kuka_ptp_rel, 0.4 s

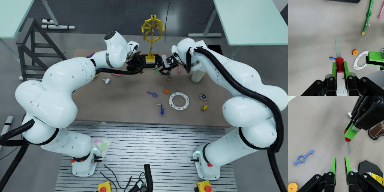R joints 26 4 -5 -123 64 123 -139, 492 -42 154, -8 78 -63, 85 38 37, 21. L joints -8 1 -22 -122 -32 133 -17, 484 52 153, 0 -45 -89, 17 -88 45, 17. Camera -143 27 1050, 44 0 -90, 3 -100 1

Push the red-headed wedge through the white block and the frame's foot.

R: PTP_REL {A1 0.78, A2 4.45, A3 1.66, A4 3.69, A5 4.64, A6 -0.06, A7 -2.53}
R: GRIP(21.8)
L: PTP_REL {A1 1.17, A2 -0.26, A3 1.39, A4 1.80, A5 -2.99, A6 -6.83, A7 1.56}
L: GRIP(0.1)
